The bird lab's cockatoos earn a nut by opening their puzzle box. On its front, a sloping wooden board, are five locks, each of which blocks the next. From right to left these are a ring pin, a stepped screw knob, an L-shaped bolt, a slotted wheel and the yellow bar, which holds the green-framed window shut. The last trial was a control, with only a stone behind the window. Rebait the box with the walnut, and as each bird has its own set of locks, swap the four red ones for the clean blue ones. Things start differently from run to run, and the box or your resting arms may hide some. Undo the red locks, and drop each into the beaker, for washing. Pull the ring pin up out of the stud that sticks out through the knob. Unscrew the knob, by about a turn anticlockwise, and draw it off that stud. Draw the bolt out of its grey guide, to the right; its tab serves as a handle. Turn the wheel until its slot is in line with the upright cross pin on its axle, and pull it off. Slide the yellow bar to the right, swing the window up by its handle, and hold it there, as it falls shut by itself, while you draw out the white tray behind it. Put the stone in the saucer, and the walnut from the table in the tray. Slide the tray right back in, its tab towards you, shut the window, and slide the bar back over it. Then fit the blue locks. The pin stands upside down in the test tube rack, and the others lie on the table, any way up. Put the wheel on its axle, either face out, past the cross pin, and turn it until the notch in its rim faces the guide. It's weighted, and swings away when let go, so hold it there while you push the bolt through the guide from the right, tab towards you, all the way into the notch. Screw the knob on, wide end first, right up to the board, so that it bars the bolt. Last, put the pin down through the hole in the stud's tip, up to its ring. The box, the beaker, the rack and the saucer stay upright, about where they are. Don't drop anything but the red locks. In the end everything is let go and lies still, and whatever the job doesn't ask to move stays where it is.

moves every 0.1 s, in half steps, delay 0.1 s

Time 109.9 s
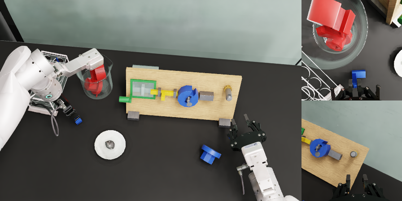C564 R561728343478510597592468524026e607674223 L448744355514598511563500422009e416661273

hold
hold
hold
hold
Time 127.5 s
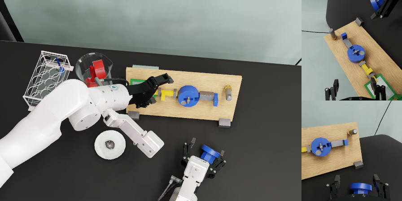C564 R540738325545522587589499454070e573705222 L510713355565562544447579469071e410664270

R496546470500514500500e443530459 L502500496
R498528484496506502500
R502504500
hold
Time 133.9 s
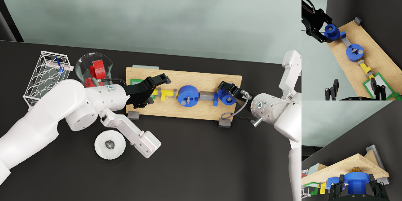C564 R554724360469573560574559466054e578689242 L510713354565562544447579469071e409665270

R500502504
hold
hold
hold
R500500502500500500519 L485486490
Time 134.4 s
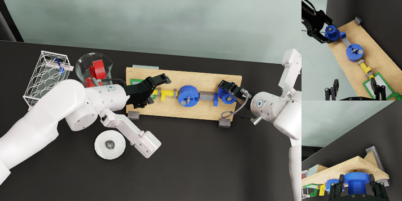C564 R555725361469574560574558466054e578687242 L510713354565562544447579469071e409664269

R500500502500500500519 L469470480
R508478483502500498514 L464466482
R514460464 L470468486
R511452444506490483476 L485482492
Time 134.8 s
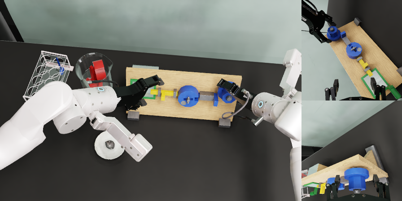C564 R555722359470574561574558466070e580688241 L505709351566562544447579469071e403663267

R505458429508480469476 L494492499
R495472440513470454483e556492461
R493488459514464446500e557474475
R495500476513462440500
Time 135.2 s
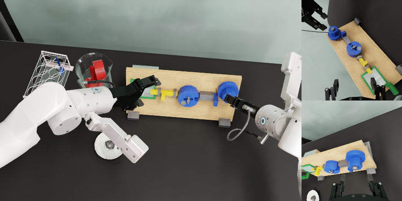C564 R556715346481576562593534486047e588688233 L503707350566561544447579469071e401663267

R495502491515462442500
R491504495515462442500
R495506495513462442500e541446505
R494504497513462442500e541438507
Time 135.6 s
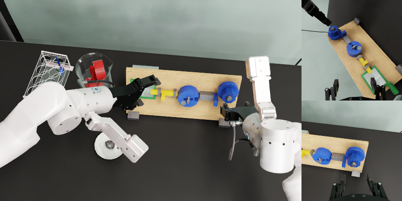C564 R555715345494574567599498511047e594683233 L503707350565562544447579469071e401662267

R502502498515464440500
R496504497515464442500
R494506497513464444500
R494506497513462442500
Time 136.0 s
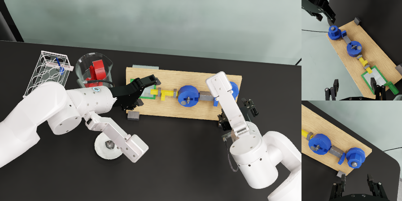C564 R555716345506566575583455533047e600673234 L503707350565562544447579469071e401662267

R496504497513462442500e516446512
R495506495513464442500e514446512
R498504496515464442500
R496506497513464442500
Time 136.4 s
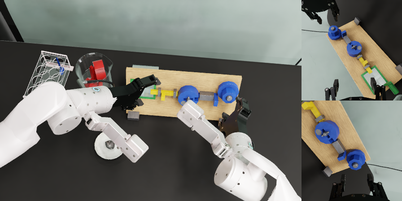C564 R554716345510554584546423544047e603663236 L503707350565562544447579469071e401662267

R498506498511466442500
R498504500506462437500
R494506503502460431500
R499502508499462424500
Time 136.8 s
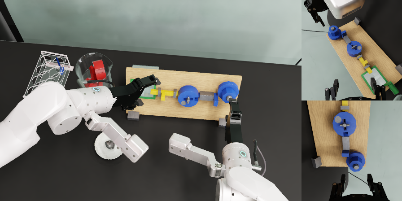C564 R553717345508544589496410544047e602653240 L503707350565562544447579469071e401662267

R501500512494460416500
R504496514494460414500
R504494514496460414500
R504498514496460414500e438438536
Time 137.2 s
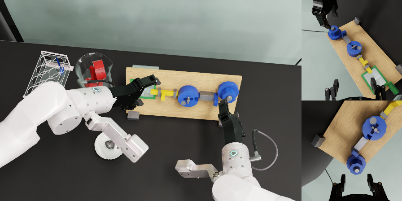C564 R553719347508543590429439535047e592636250 L503707350565562544447579469071e401662267

R502498514494460414500e464470519
R505500511495466422500
R503500510495468430500
R503502508495476446500
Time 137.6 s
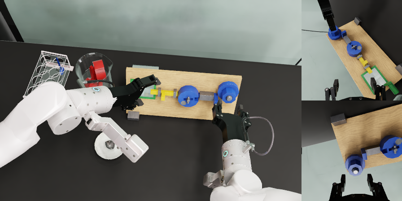C564 R553719348508543590402485515047e586630253 L503707350565562544447579469071e401662267

R503500506498484464500
R498500504500492484500e504506500
hold
hold
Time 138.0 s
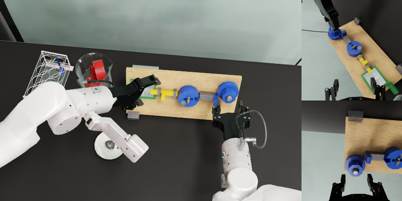C564 R553719349508542590400508505047e585630254 L503707350565562544447579469071e401662267

hold
hold
R502504514
R503510524498500498500
R501512524
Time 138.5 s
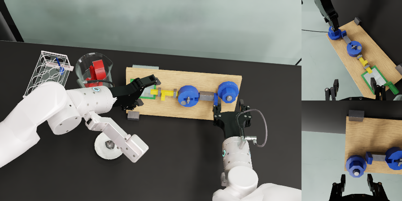C564 R554720351508543590400508505047e586632254 L503707350565562544447579469071e401662267

R496508521e519536494
R498508516e527542489
R505510511
R501508512
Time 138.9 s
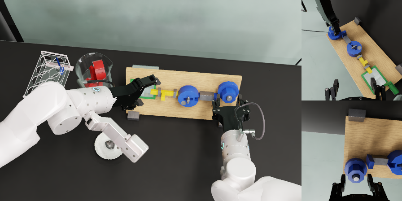C564 R554722355508543590400508505047e588638253 L503707350565562544447579469071e401662267

R500506514e513528494
R498506514e517536492
R505508507
R502504502500500500495
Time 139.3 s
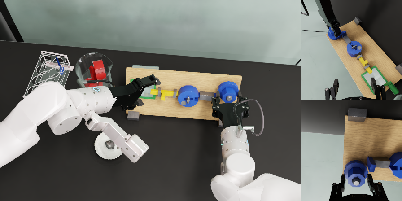C564 R554723358508543590400509505047e589642253 L503707350565562544447579469071e401662267

R500500500500498500495
R500500500500500500495
R500500500500500500495
R498500500500500500495
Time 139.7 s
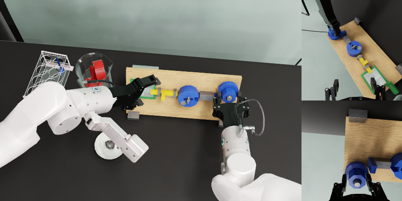C564 R554723358508543590400509505041e589642252 L503707350565562544447579469071e401662267

R498500500500500500495
R498500500500500500495
R498500500500500500495
R498500500500500500495
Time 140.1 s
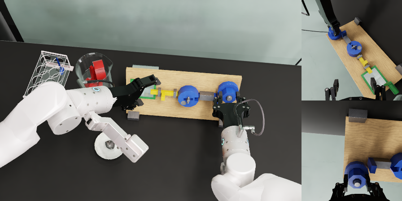C564 R554723358508543590400509505035e589642253 L503707350565562544447579469071e401662267

R500500500500500500495
R500500500500500500495
R500500500500500500495
R500500500500500500509
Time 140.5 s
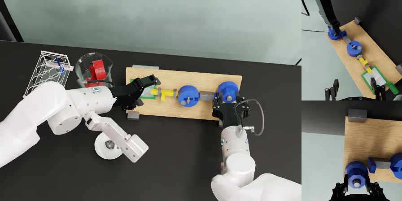C564 R554723358508543590400509505034e589642253 L503707350565562544447579469071e401662267

hold
hold
hold
R500500500504516532500
R500500502506530566500
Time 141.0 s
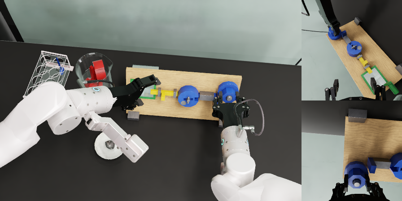C564 R554723358508543590400504507034e590644252 L503707350565562544447579469071e401662267

R502504502505536578500
R502504502505536578500
R500502500507536576500
R500502500507536576500
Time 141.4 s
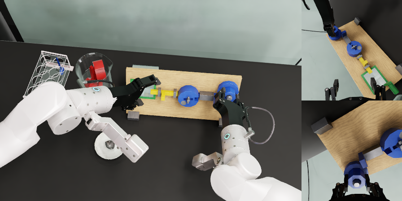C564 R554723358508543590422447532034e595655247 L503707350565562544447579469071e401662267

R500502500507536576500
R500502500507536578500
R500504500507536578500
R498502500507536576500
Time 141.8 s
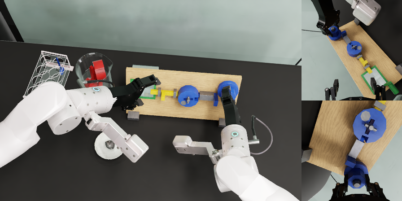C564 R555723358508543590466416543034e597666242 L503707350565562544447579469071e401662267

R498502500505536576500
R498500500507536578500
R498500500507536578500e475580461
R498502500507536578500
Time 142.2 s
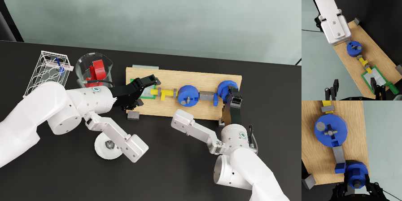C564 R555724359508543590526412540034e595680235 L503707350565562544447579469071e401662267

R498500502507536578500
R498500500507536578500
R500500500507538578500
R500500500507538578500
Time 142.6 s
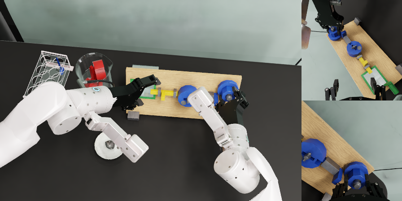C564 R554724359507543590582446519034e585695228 L503707350565562544447579469071e401662267

R500500502507536578500
R500500502507536578500
R500500500507538578500
R500500500506538580500
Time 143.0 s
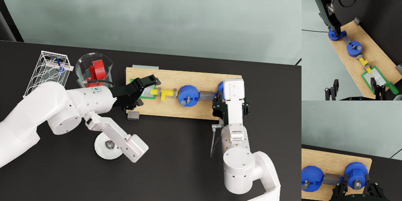C564 R554724359507542590600491496034e573704224 L503707350565562544447579469071e401662267

R500502500505536578500
R502500502507538578500
R500500502507538578500
R500500500505538578500
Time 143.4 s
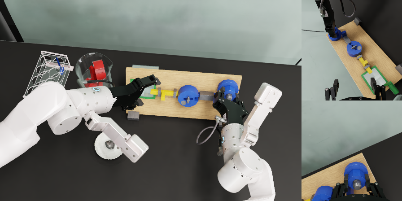C564 R554724359508542590584546472034e557710221 L503707350565562544447579469071e401662267

R500500500505536578500e452502500
R500500502507536578500e464500500
R502500502507536576500
R500500500505538576500
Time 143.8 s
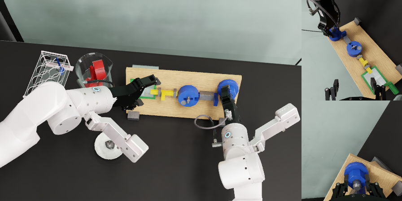C564 R554724360507542590529586458034e545710221 L503707350565562544447579469071e401662267

R500500500505538578500e466494504
R500500502507536578500e496498502
R500500502507534572500
R500500502505534572500
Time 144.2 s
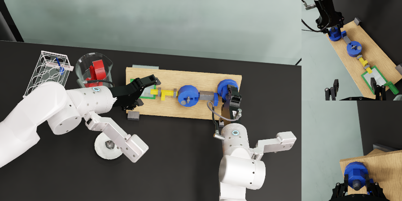C564 R554724360508542590474588461034e539709222 L503707350565562544447579469071e401662267

R500500502505536576500e507498505
R500500502507536574500e510500503
R500500502507534572500
R500500502505534572500
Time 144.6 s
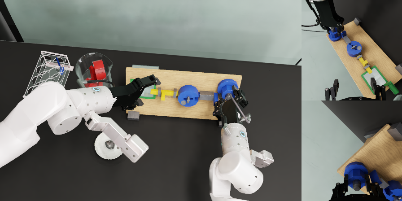C564 R554724360508542590418554482034e539709222 L503707350565562544447579469071e401662267

R500500502503520542500
R500500500500500500500
R500500500500500500509
hold
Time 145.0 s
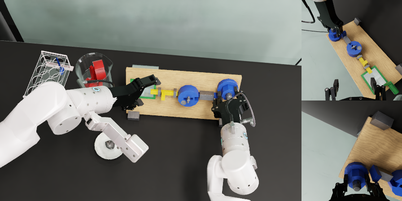C564 R554724360508543590409540489036e538709223 L503707350565562544447579469071e401662267

hold
hold
hold
R500500500500500500514 L477492511494486485495
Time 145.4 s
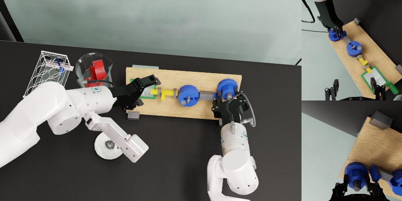C564 R554724360508543590408539490036e538709222 L503707350565562544447579469071e400663266

R500500500500500500506 L454484522486472471495
R497488474 L429482533481460462494
R494476448 L424478534480454454494
R490474453499488474500e545522456 L416478534480452452494
